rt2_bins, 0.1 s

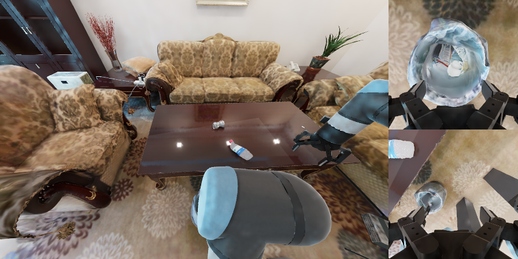R 434 -85 865, -13 14 -98, -76 -65 0, 85. L 382 289 398, 2 -6 -100, -1 -100 6, 85. Camera 208 405 1285, 69 -4 -72, -5 -100 1

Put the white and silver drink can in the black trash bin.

0 128 128 128 128 128 128 1 133 127 144 124 128 141 0
